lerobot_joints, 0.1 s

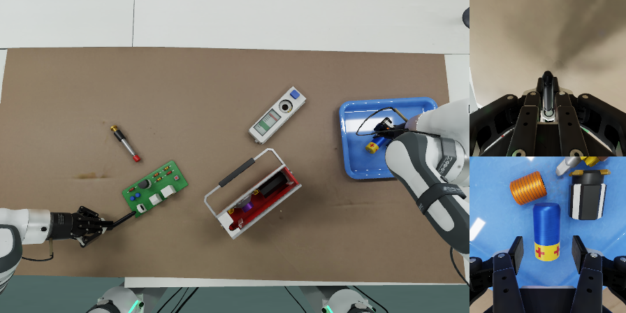R joints 1 12 -9 -118 3 131 38, 580 -481 60, 2 0 -100, -72 -69 -1, 56. L joints -16 -19 32 -159 -29 118 -91, 308 394 43, -10 -64 -76, 74 46 -49, 13. Camera 440 -9 867, 11 1 -99, 1 -100 0
{"right_j1.pos": 1.0, "right_j2.pos": 11.9, "right_j3.pos": -9.2, "right_j4.pos": -118.2, "right_j5.pos": 2.5, "right_j6.pos": 130.8, "right_j7.pos": 38.0, "right_grip.pos": 63, "left_j1.pos": -16.2, "left_j2.pos": -19.4, "left_j3.pos": 31.9, "left_j4.pos": -158.6, "left_j5.pos": -29.4, "left_j6.pos": 118.5, "left_j7.pos": -91.5, "left_grip.pos": 15}

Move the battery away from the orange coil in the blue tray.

{"right_j1.pos": 1.8, "right_j2.pos": 12.5, "right_j3.pos": -9.4, "right_j4.pos": -120.7, "right_j5.pos": 0.9, "right_j6.pos": 135.0, "right_j7.pos": 38.7, "right_grip.pos": 64, "left_j1.pos": -16.0, "left_j2.pos": -19.7, "left_j3.pos": 31.8, "left_j4.pos": -158.6, "left_j5.pos": -29.1, "left_j6.pos": 118.2, "left_j7.pos": -92.0, "left_grip.pos": 0}
